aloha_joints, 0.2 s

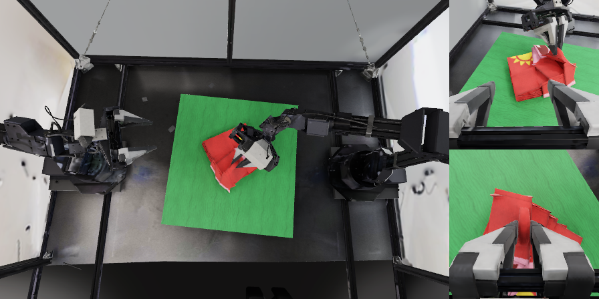R joints -15 -3 23 47 48 -99, -10 -23 194, -42 56 -72, 59 77 26, 12. L joints -10 -60 54 40 35 -43, 35 203 317, 21 -91 -34, -97 -23 0, 60. Camera -148 14 962, 23 0 -97, 3 -100 1
[-0.177, -1.050, 0.941, 0.694, 0.611, -0.745, 1.00, -0.268, -0.046, 0.410, 0.817, 0.829, -1.725, 0.20]

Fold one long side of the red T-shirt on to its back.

[-0.177, -1.050, 0.941, 0.694, 0.611, -0.745, 1.00, -0.161, -0.160, 0.302, 0.475, 0.747, -1.190, 0.00]
